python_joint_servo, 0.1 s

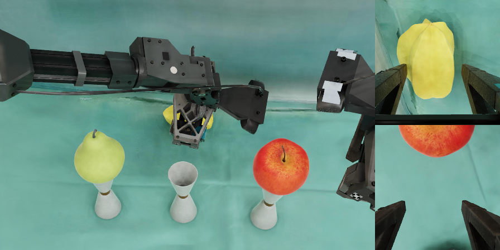R joints -5 -31 41 -9 62 19, 49 -213 203, 17 31 -94, 93 -36 5, 54. L joints 20 41 -19 26 64 20, 272 -4 44, 40 6 -91, -91 17 -39, 53. Camera -295 -19 715, 63 2 -78, 4 -100 0
right.servo_j([-0.092, -0.547, 0.710, -0.163, 1.081, 0.333])
right.gripper.move(0.054)
left.servo_j([0.352, 0.712, -0.324, 0.451, 1.122, 0.344])
left.gripper.move(0.053)

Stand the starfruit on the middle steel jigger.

left.gripper.move(0.050)
